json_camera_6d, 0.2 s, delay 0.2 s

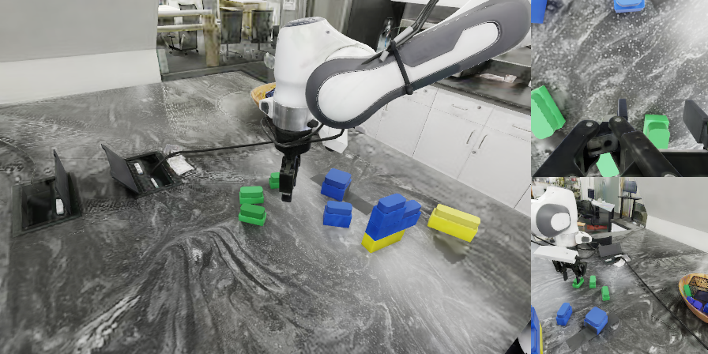R 55 30 663, -1 81 58, -24 57 -79, 56. Camera 499, 4 -82 -57
{"arm": {"position": [0.055, 0.030, 0.663], "rotation": [0.972, 0.148, -0.184, -0.236, 0.566, -0.790], "gripper": 0.056}}

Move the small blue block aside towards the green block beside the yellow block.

{"arm": {"position": [0.138, 0.030, 0.656], "rotation": [0.985, 0.127, -0.121, -0.171, 0.562, -0.809], "gripper": 0.055}}
